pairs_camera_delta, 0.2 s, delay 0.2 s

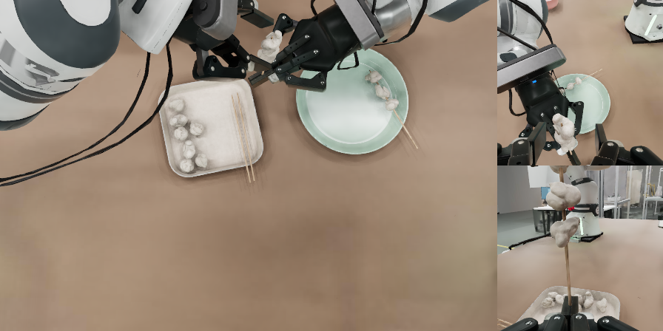R 14 -127 798, -87 49 7, -48 -87 14, 3. L 15 -148 660, 67 17 72, -6 98 -18, 52. Camera 858, 5 -19 -98

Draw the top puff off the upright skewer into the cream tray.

R: position x=-1 y=-1 z=+2 rotation rx=+0.1 ry=-0.1 rz=+0.1 grip=-2 | L: position x=+5 y=-5 z=+8 rotation rx=-0.5 ry=-0.2 rz=-0.5 grip=-1
